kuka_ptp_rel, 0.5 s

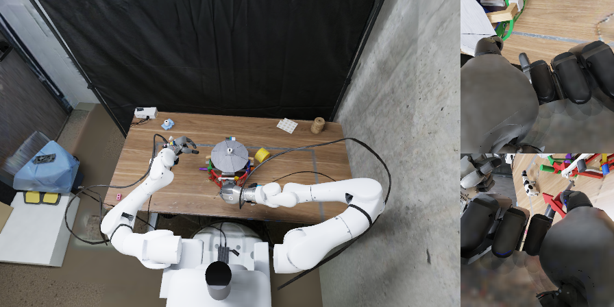R joints 70 -61 -153 -150 -82 -4 5, 355 18 248, 83 21 -51, 19 -98 -10, 13, tips -68 -151 227, -66 -172 228, -31 -138 134, -12 -143 127, 7 -146 125. L joints 36 57 18 -134 2 64 -31, 554 197 262, 3 -56 -83, 84 46 -29, 31, tips -53 150 220, -52 191 221, -18 147 127, 0 153 117, 17 159 112. Camera -125 -11 1378, 51 2 -86, 5 -100 1

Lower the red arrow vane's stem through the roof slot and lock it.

R: PTP_REL {A1 8.87, A2 12.82, A3 15.08, A4 24.17, A5 40.69, A6 25.67, A7 -12.81}
R: GRIP(0.0)
L: GRIP(33.6)
